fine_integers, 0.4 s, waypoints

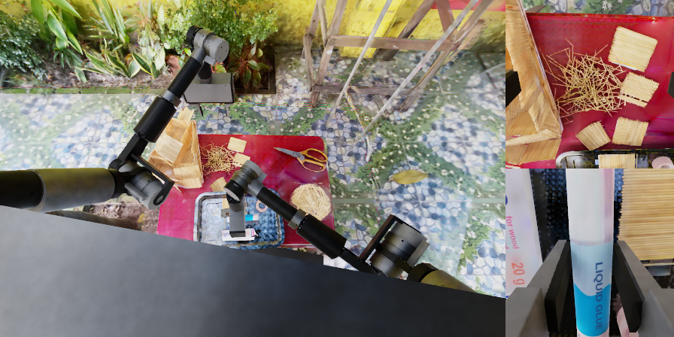R 319 94 48, 1 1 -100, 98 22 1, 21. L 634 237 193, 1 0 -100, 18 -98 0, 82. Base. Head 10 66. Camera 145 14 880, 40 7 -91, 17 -99 0
31867,9373,4777,-19643,-24493,-194,2102,63403,23687,19291,31286,2813,101,8200,0,0,0,1753,11513

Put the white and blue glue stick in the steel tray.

31742,9097,2344,-19679,-24502,-55,3352,63429,23703,19308,31284,2822,106,8200,-30,19,5,1750,11510
